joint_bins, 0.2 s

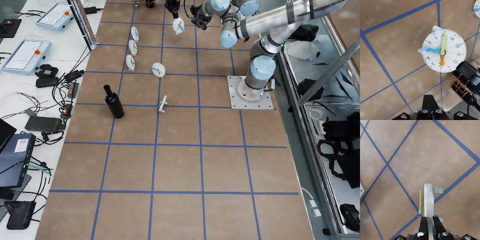R joints 96 -76 97 -94 -61 -45, 463 -53 201, -33 46 -83, 63 -55 -55, 10. L joints -103 -75 -139 -24 56 -95, 351 5 244, 31 -64 -70, 85 -13 50, 0. Camera 449 1126 1008, -3 -48 -88, -100 -2 4

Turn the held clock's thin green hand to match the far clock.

134 154 99 130 101 90 1 128 128 128 128 128 128 0
